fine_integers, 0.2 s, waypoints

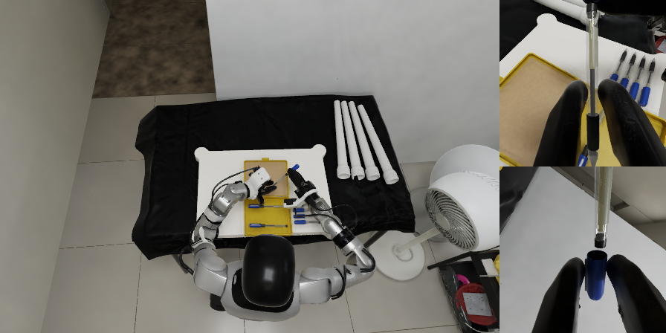R 375 -78 238, 81 58 -2, -31 46 83, 16. L 337 -16 199, 47 -74 -48, -83 -56 6, 7. Camera -119 39 1155, 48 3 -88, 10 -100 2
37500,-7837,23818,3110,17105,12200,1573,33654,-1588,19886,20757,-10590,11843,726

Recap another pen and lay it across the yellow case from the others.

37475,-7756,23899,3036,17101,12222,0,33664,-1579,19884,20771,-10588,11850,0
